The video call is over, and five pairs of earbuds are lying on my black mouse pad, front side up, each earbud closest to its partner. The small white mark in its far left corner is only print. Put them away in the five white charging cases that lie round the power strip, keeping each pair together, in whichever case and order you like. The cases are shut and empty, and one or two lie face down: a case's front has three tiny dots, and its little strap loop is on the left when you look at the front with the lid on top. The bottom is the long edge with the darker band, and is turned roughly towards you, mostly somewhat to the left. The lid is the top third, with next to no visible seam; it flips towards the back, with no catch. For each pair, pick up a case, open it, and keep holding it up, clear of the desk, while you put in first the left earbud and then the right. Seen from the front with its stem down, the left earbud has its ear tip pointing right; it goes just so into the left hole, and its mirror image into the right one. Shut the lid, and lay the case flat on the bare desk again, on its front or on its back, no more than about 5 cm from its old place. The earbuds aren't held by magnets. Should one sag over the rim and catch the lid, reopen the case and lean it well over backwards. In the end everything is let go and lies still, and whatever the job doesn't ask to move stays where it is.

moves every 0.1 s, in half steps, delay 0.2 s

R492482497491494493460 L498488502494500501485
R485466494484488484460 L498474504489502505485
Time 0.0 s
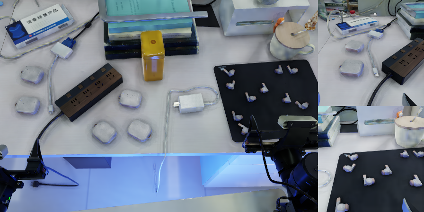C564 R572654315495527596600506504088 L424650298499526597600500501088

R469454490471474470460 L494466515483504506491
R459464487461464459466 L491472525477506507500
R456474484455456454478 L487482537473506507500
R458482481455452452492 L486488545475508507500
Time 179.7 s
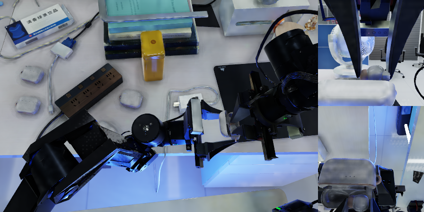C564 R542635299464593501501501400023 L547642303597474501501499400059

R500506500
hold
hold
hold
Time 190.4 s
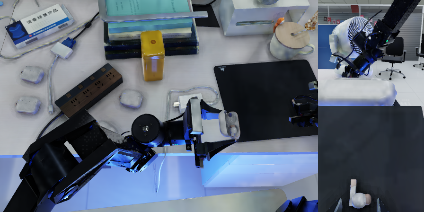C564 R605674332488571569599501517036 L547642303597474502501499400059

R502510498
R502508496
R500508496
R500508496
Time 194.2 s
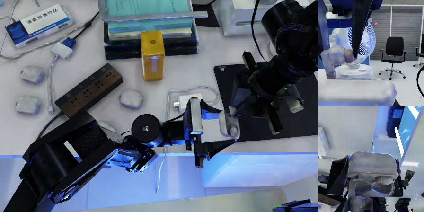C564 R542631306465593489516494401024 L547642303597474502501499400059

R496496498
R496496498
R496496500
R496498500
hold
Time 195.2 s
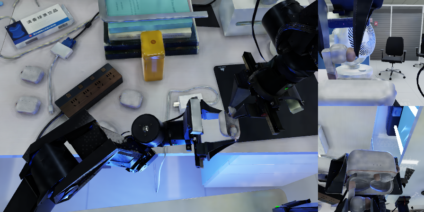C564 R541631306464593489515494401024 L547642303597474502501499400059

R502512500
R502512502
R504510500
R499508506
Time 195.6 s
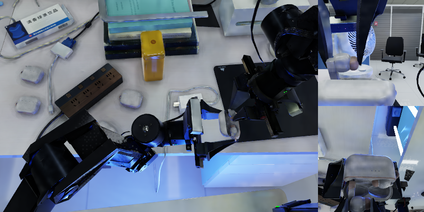C564 R542633305464593489515494401024 L547642303597474502501499400059

R497506512
R497508512
R499510506
R502510502
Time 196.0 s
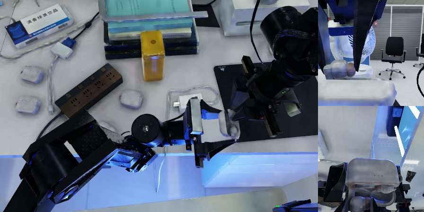C564 R542634307464593489515494401024 L547642303597474502501499400059

R502510500
R504508499
R505508495
R502504496
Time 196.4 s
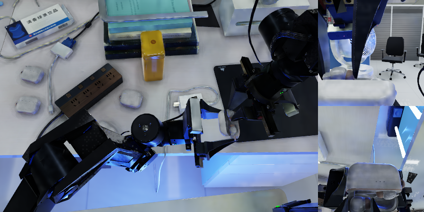C564 R542636307464593489515494401024 L547642304597474502502499400059

hold
hold
hold
R502502502500500500514
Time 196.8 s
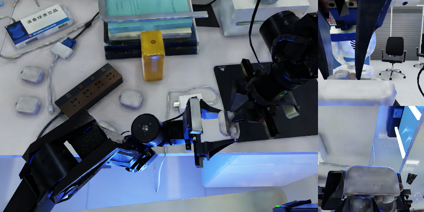C564 R542636306464593489515494401024 L547642304597474502502499400059

R502502502500500500505
hold
hold
R498488502
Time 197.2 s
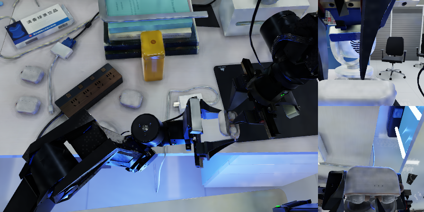C564 R542636306464593489515494401029 L547642304597474502502499400059

R494474501
R474472483506514483494
R456482464513530463494
R455502476511528459500
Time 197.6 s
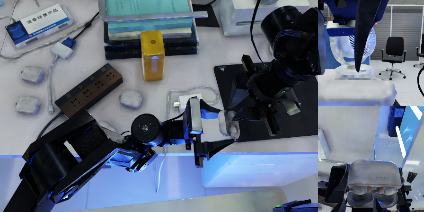C564 R540633305467594490514495401026 L547642304597474502502499400059

R466522500507522463500
R489538511503512476500
R503536508503508490500
R517516508504504497500
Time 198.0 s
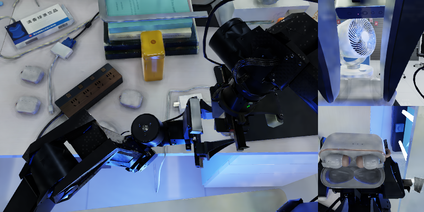C564 R532636301487599496504497400024 L547642304597474502502499400059

R519494508504502499500
R526482505
R532478502503502494500
R538482501503502492500
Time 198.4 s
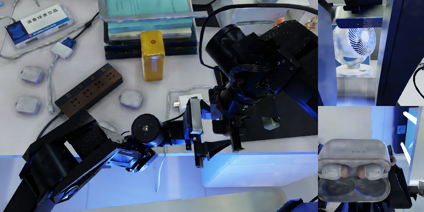C564 R533637302486599498502498400024 L547642303597474502502498400059

R542488501501500492500
R536494502
R536498502
R528500499
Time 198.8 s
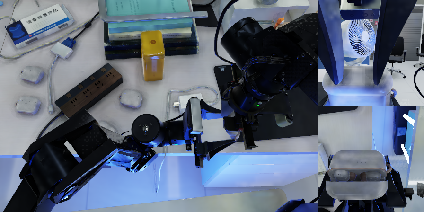C564 R539634303487599498502498400024 L547642303597475502502498400059

R522502499
R516504498
R514504500
R512490499500500500500
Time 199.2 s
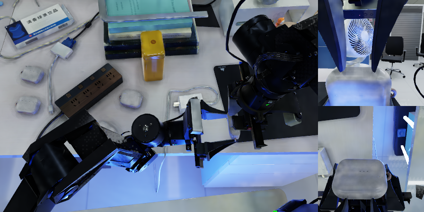C564 R541634303486599498502499400024 L547642303597475501501499400059

R512476499499500506500
R508480499
R502490498 L502504502
L502504502
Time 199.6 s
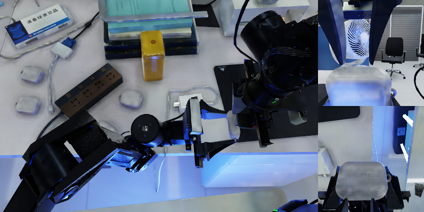C564 R543631303484599498502499400024 L547641303596473501501500400059

L502504502
L502504500
hold
hold
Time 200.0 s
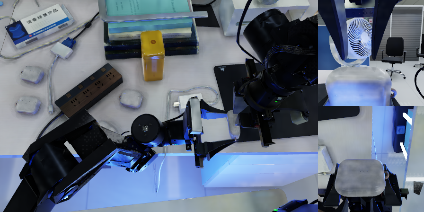C564 R543631303483599498502498400024 L547642303597474502501499400059

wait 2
R523492509504500500500 L497494512493496505490
R546482518506500501500 L493488521489494511490
R564480520508500501500 L503492541480490518490
R570484517508498501500 L513504556473486525490
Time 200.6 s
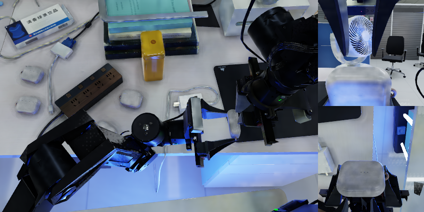C564 R547629305483599500501500400024 L547640305597477504503496400059

R572498503 L517518560468484530490
R569508492500494500500 L515522558468484530490
R539516481494494499500 L510526552468484530490
R509520475490494501500 L506528547470484533490
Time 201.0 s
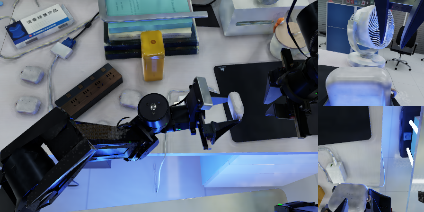C564 R562628306483599503499503400024 L549641316598495517516480403059

R498514482494498501500 L499526542470486533490
R497506492 L491528537470486533490
L484530528472484533490
L479532524472484535490
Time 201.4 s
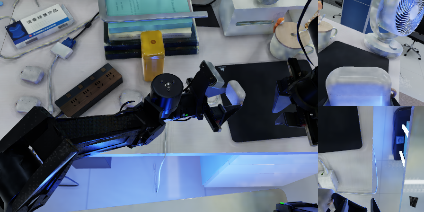C564 R563631303484599499502499400024 L549646325595519526531468411059

L470530518471484537490
L464530512471486537490
L455530505471486537490
L450532498471486539490
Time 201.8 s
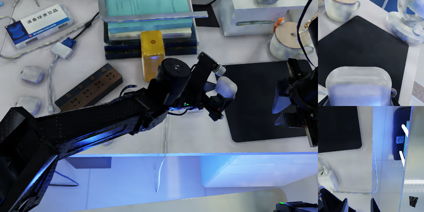C564 R563631303483599499502499400024 L544651329584545531549462421059

L439530490473486541490
L433528484473486541490
L425526475473488543490
L417526468472488545490
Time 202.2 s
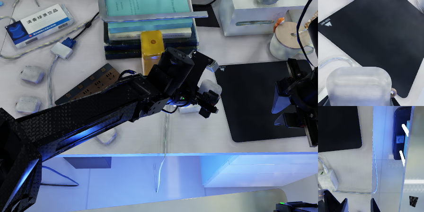C564 R563631303483599499502499400024 L533656329566569529566465433059

L408524459470488549490
L401522454470490551490
L388524444469490555490
L379524437467490556490
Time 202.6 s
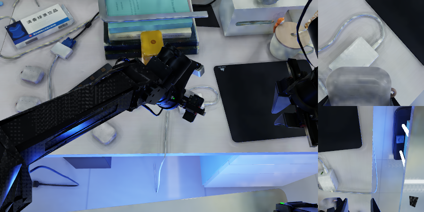C564 R563631303483599499502499400024 L517660323540590519579477444059

L383534435469494555490
L393544438472496549490
L425552455480498534490
L456554468488498519490
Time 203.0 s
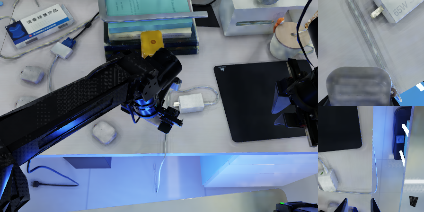C564 R563631303483599499502499400024 L497665313508600504586495450059

L482544484493500507490
L493534493
L498524498
L497522494
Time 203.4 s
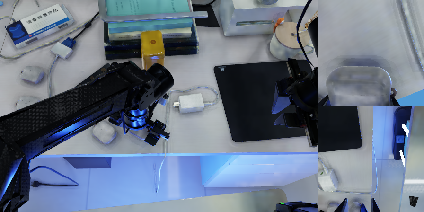C564 R563631303483599499502499400024 L491672310501600500587500451059

L495516491
L495514491
L497510492
L495510491
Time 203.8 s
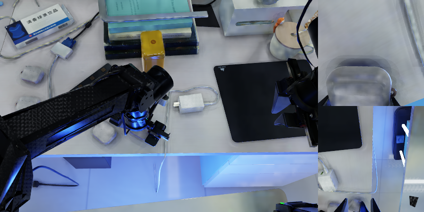C564 R563631303483599499502499400024 L491674310501600500587500451059

L495510491496500503514
L495508491496500503513
L497506494496500503511
L497504496
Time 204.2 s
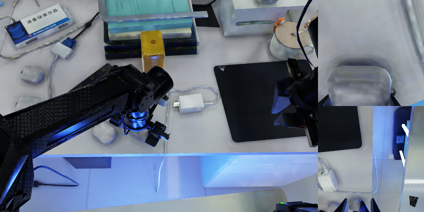C564 R563631303483599499502499400024 L491675310500600500587500451070

hold
hold
hold
hold
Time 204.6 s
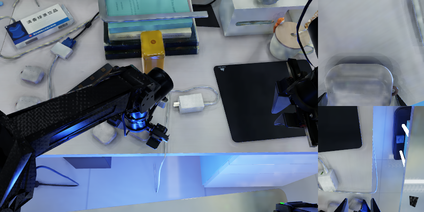C564 R563631303483599499502499400024 L491675309499600498587500451071

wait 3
L502470500
L504442502
L502408502
L498386500
L495390495
L491408489
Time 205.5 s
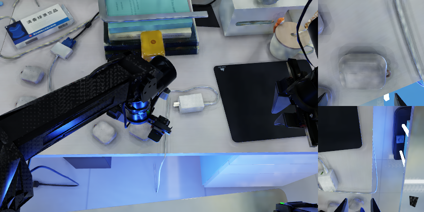C564 R563631303483599499502499400024 L492661311500600499587500451071

L492436487
L493454489
L495478491
L497492494
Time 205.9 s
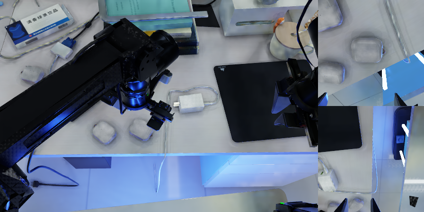C564 R563631303483599499502499400024 L491646311499600499587500451071

L500500496
L500500498
hold
hold
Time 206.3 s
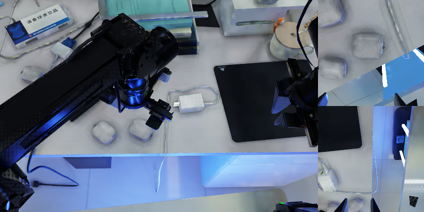C564 R563631303483599499502499400024 L491646310499600498587500451071

hold
hold
hold
hold
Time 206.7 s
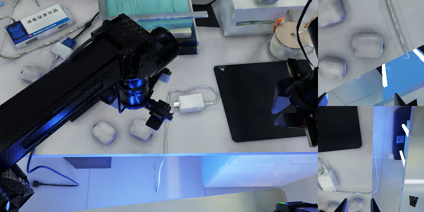C564 R563631303483599499502499400024 L491646310499600498587500451071

hold
hold
hold
hold
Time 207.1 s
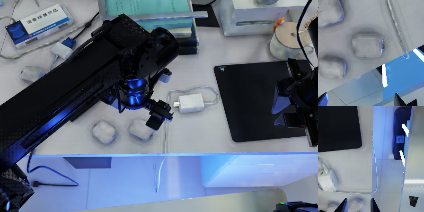C564 R563631303483599499502499400024 L491646310499600498587500451071

hold
hold
hold
hold
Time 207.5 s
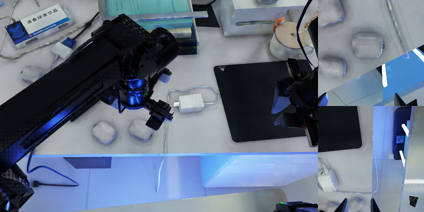C564 R563631303483599499502499400024 L491646310499600498587500451071

done
